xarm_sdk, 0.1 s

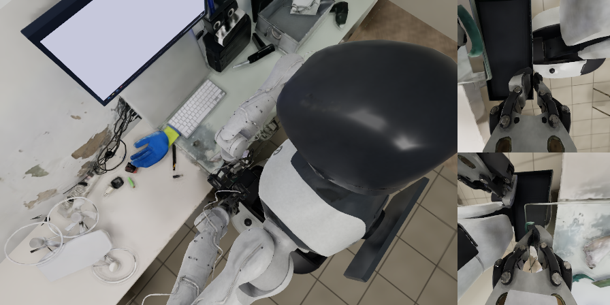R 202 95 22, -29 28 -92, 95 -4 -31, 0. L 128 163 -23, -5 -54 -84, -99 10 -1, 2. Camera 147 190 983, 14 -16 -98, -76 -65 0
right.set_servo_cartesian([201.8, 94.8, 21.9, -161.3, -14.8, 82.7])
right.set_gripper_position(0)
left.set_servo_cartesian([128.0, 162.7, -22.7, -179.6, -33.0, -96.0])
left.set_gripper_position(13)

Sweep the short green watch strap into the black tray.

right.set_servo_cartesian([181.8, 95.0, 20.2, -154.5, -13.3, 81.1])
left.set_servo_cartesian([127.9, 162.9, -22.7, -179.6, -33.0, -96.0])
left.set_gripper_position(0)
